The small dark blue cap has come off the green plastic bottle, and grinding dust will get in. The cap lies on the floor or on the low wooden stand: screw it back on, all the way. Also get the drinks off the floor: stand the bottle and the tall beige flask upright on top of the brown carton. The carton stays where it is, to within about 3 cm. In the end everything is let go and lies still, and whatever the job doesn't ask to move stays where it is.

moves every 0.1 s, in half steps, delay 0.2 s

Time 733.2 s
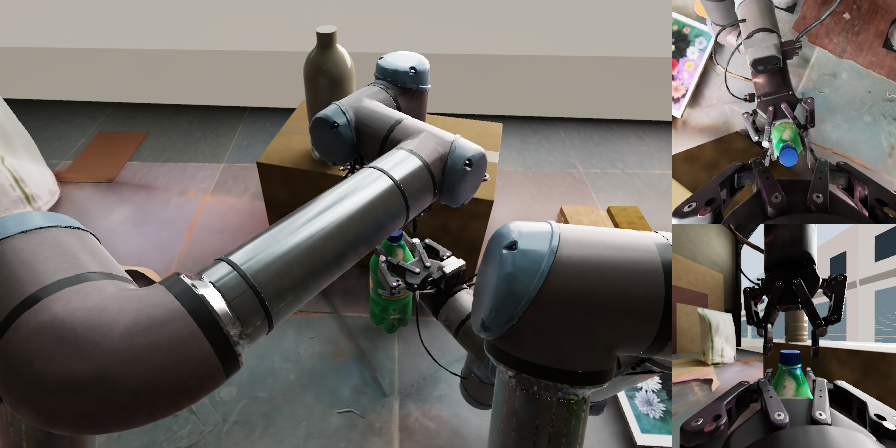C543 R520652399446500584584501554055 L523643395501600499405500468070

L428398519500488500500
L407386524500484500500
L389378528500480500500
L376374531500478500500
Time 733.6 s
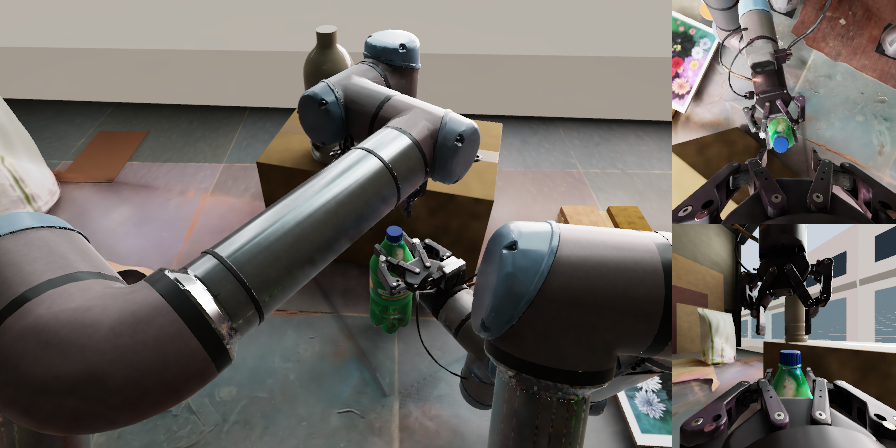C543 R520652399446500584584501554055 L518635396501600499406500465070

L368374533500476500500
L397402526500482500500
L395402524500482500500
L393400525500482500500
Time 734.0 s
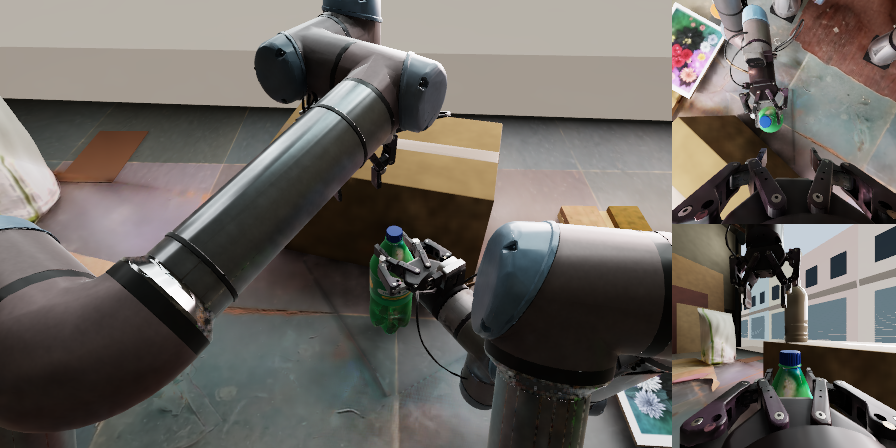C543 R520652399446500584584501554055 L503619401501600499410500456070

L382392529500480500500
L382394529500480500500
L384400529500480500500
L399412525500482500500
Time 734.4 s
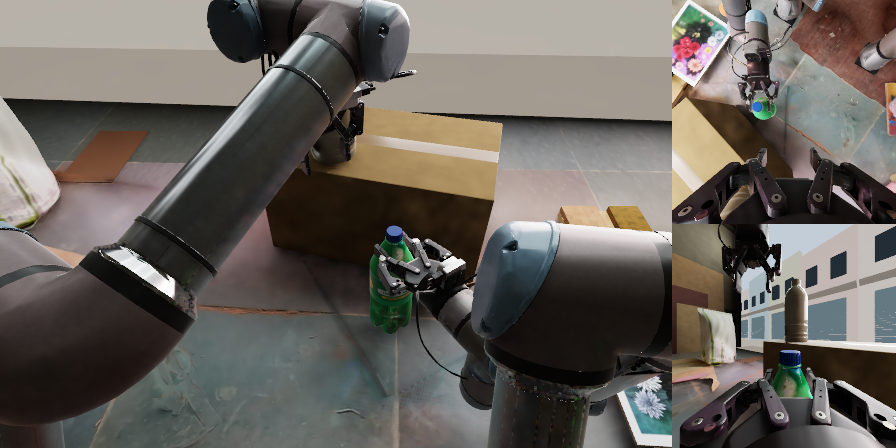C543 R520652399446500584584501554055 L492609403501600499413500450070

L413424522500484500500
L438446514500488500500
L461466509500492500500
L479482505
